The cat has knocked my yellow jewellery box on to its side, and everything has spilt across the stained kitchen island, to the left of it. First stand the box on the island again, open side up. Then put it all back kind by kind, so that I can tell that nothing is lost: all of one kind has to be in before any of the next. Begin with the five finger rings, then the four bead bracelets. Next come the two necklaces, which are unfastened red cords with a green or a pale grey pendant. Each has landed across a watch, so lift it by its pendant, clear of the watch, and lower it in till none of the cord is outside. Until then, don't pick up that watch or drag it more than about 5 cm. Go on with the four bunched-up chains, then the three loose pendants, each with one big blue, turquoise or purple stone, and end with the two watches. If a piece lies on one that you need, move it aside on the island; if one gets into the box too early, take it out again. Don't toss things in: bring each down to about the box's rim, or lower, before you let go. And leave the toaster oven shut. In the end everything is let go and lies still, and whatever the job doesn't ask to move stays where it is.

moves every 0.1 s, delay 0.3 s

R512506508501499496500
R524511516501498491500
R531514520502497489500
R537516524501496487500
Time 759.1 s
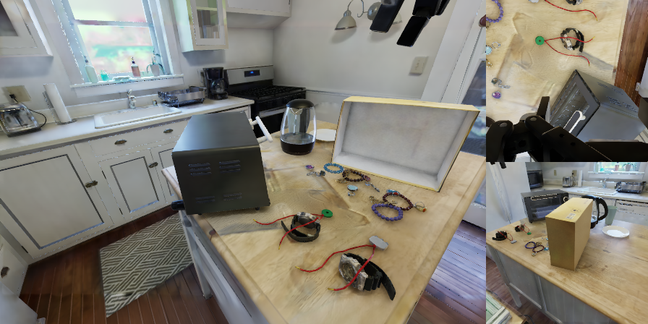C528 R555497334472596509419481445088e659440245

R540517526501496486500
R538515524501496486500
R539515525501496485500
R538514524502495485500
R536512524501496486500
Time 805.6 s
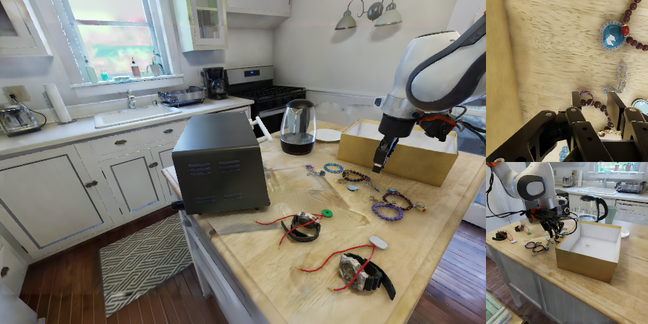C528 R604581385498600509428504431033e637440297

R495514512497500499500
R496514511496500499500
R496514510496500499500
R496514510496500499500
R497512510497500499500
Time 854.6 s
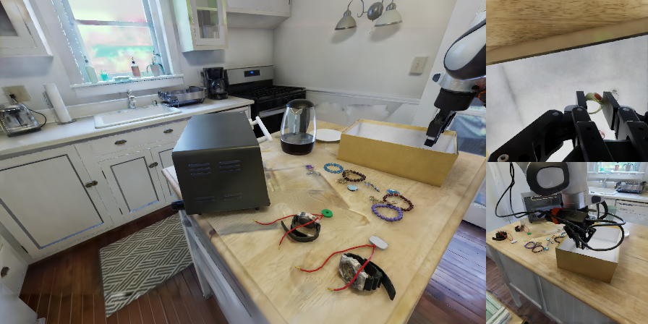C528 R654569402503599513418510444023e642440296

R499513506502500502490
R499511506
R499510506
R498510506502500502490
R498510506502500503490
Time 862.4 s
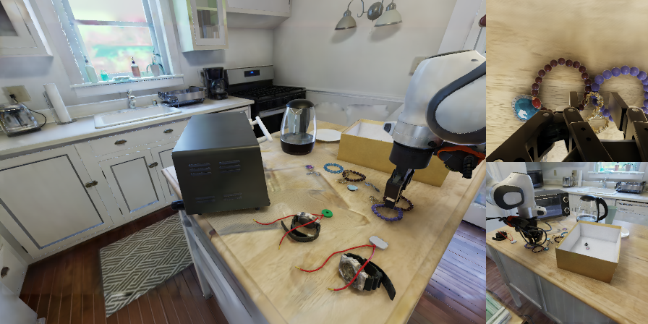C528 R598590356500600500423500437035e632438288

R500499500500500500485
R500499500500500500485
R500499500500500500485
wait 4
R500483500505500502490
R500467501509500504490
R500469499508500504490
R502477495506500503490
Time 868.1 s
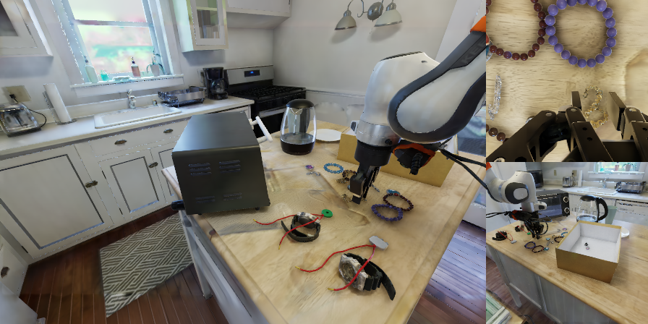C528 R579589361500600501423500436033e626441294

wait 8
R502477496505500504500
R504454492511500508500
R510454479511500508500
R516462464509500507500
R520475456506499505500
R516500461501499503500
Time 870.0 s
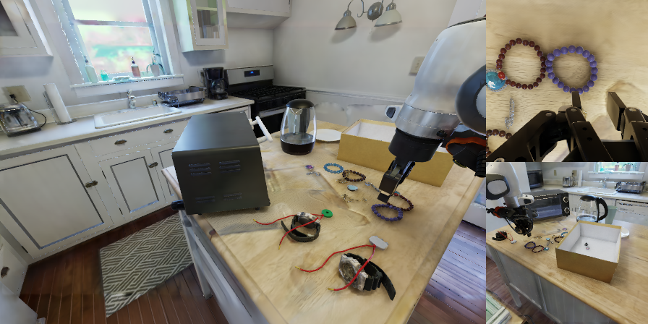C528 R587579348496599509423503436033e635435272

R493520502497500500500
R493515504
R492513507498500500500
R492512508
R492512508498501500500
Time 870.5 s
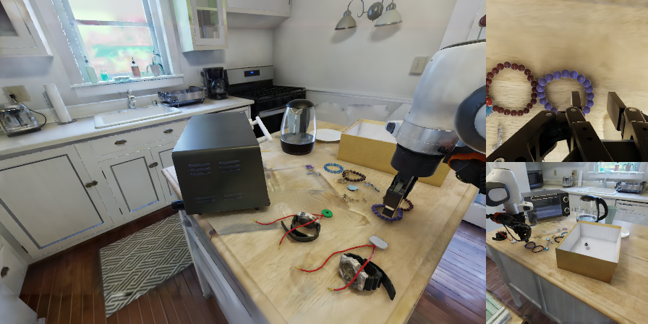C528 R588586344497600505423501436033e633436277

R493512508
R493512508498501500500
R494511508
R494511508499501499500
R494510508
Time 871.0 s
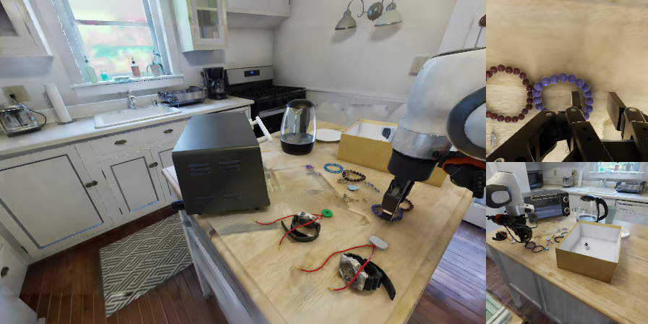C528 R588589344498600502424500435033e631436281

R494510508499501499500
R495509508
R495507508
R495506507
R495505507
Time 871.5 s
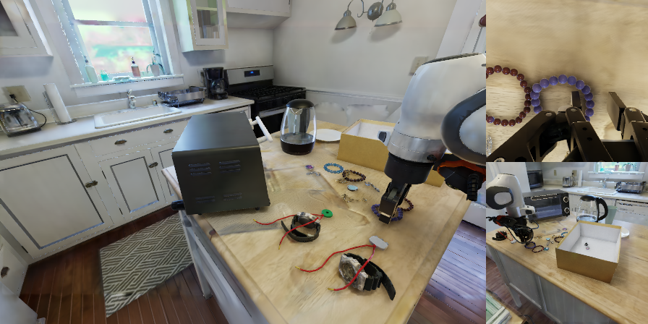C528 R588591344500600501424501435033e630437283

R496505507
R496505507
R496505506
R498504505
R499503503
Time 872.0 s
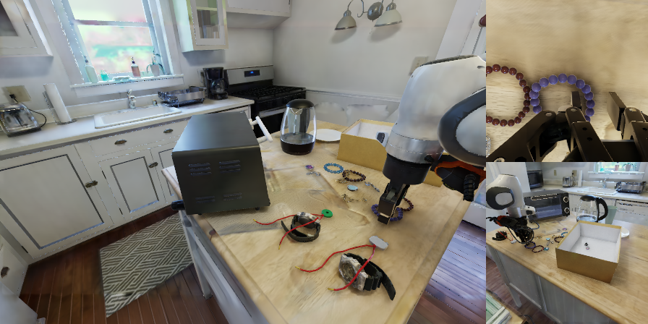C528 R587591345500600501424501435033e630437285

R500501502
hold
hold
R499498499
R500498499
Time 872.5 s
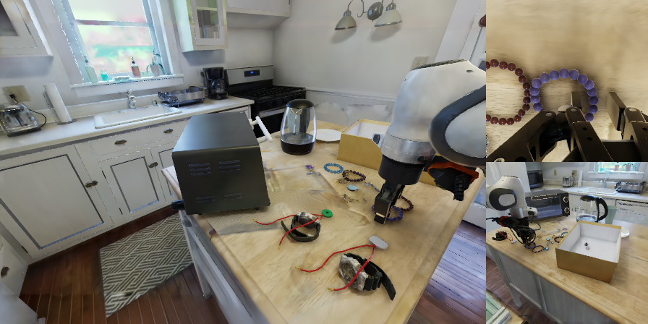C528 R587593346500600500423500436033e629438287

R500498498
R500498498
R500498498
R500498498
R500498498
R500498499
hold
R501499499500500500468
R502500498499500500468
R502500498499500500472
R501500498499500500482
R500500499499500500490
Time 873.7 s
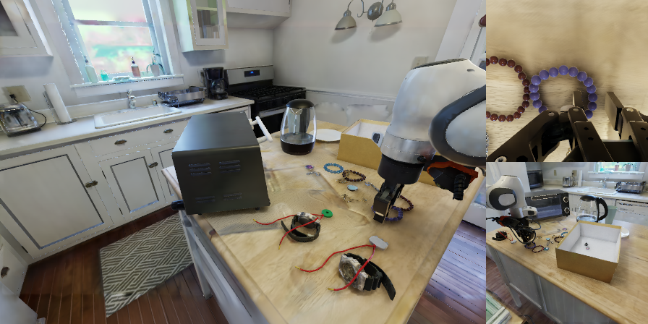C528 R586592346500600501423500436019e629438287

R500500499499500500491
R500500499499500500491
hold
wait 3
R500480500505500504491
R500460502510500507491
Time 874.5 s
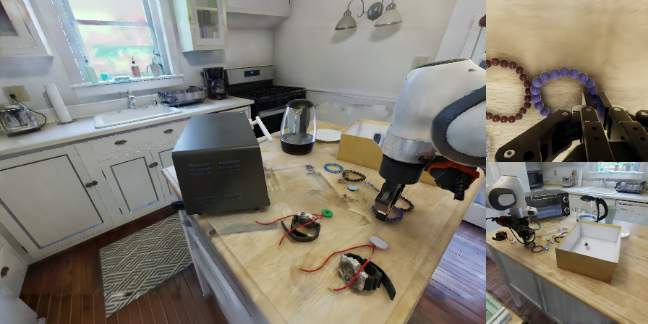C528 R586592346500600501423500436009e629438286

R504443506512500508491
R508433509514499507491
R516432514510499504491
R522434518507500502491
R524438523504500501491
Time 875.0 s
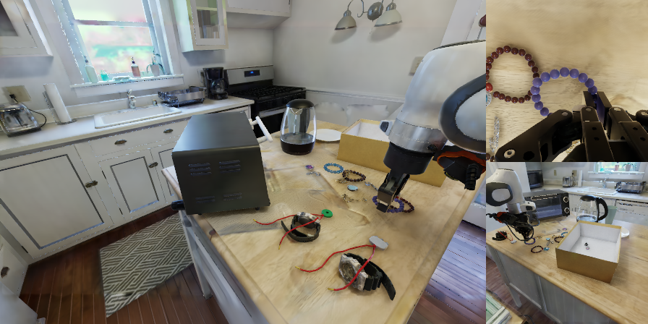C528 R586583348494600506423500437009e633436277

R525440527
R519458522
R513476517
R508492511
R506499508
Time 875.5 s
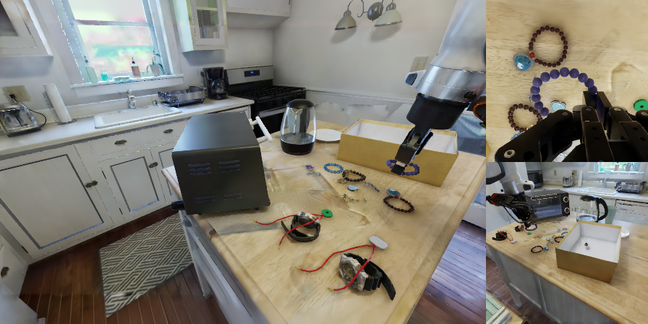C528 R592560354491599513423501436009e645435257

R505501509501500497491
R505501509
R505501509
R503501508
R501501505
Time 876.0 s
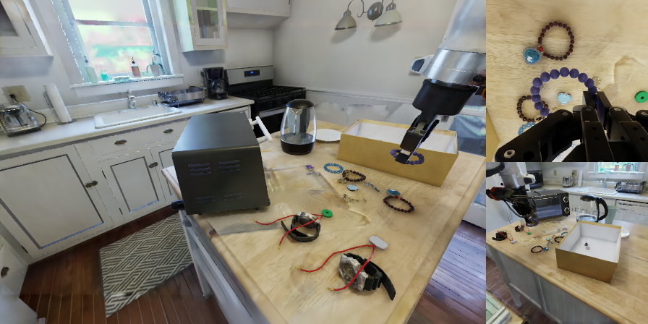C528 R594556355490599513423501436009e647436254

R500501503
hold
hold
hold
hold
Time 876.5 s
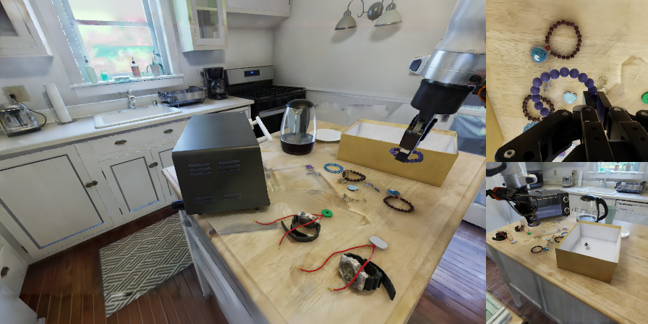C528 R595556357492599514424503436009e645436255

hold
R509499511
R518499523501501499491
R526500534
R521502529
R522503532500498499491
R523503535500497499491
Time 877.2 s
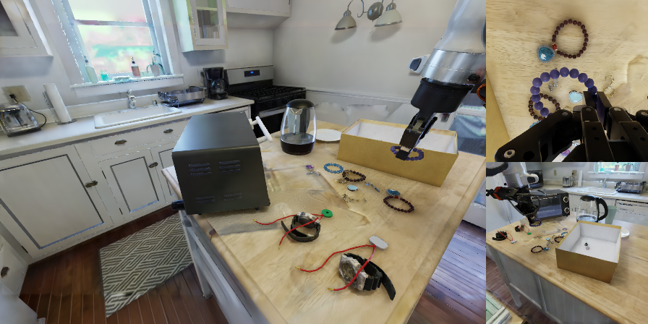C528 R597556360494599515423505437009e645436256

R526503539500496499491
R520503532500497500491
R522503533500497500491
R523503535501497499491
R527502539501496499491
